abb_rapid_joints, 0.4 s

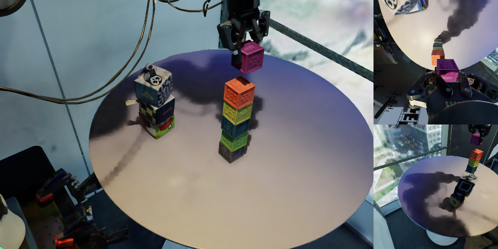R joints 4 24 -8 -83 -15 105 93, 673 -105 339, -2 -29 -96, 100 -4 -1, 55. Camera 128 -609 807, 42 59 -69, 81 -59 0
MoveAbsJ [3.8,23.6,-8.2,-83.1,-14.7,105.4,93.0], vmax, fine, tool0;
g_MoveTo 54.8;

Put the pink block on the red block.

MoveAbsJ [2.3,19.3,-8.2,-91.5,-13.6,110.8,90.1], vmax, fine, tool0;
g_MoveTo 14.8;
